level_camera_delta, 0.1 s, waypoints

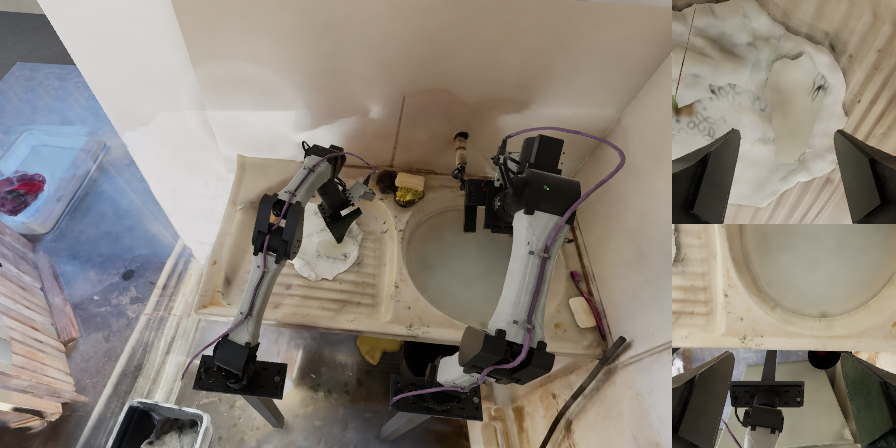R 328 673 430, 6 87 49, 100 -1 -9, 87. L 22 963 603, 41 87 -26, 26 -39 -88, 77. Camera 998, 2 84 55, 100 -2 0

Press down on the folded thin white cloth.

R500500500 L501521490495501498501
